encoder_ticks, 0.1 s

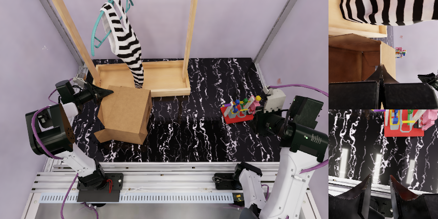R joints -25 44 65 -72 -24 -27, 170 -323 252, 69 13 -71, 18 -98 -1, 30. L joints 22 99 48 23 65 -49, 398 287 156, 69 -70 -20, -5 -32 95, 3. Camera -118 7 853, 51 2 -86, 0 -100 -2
1758,2543,2785,1225,1772,1736,30,2295,3180,2598,2308,2786,1491,3

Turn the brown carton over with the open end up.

1758,2543,2785,1225,1772,1736,30,2264,3096,2572,2234,2732,1528,0
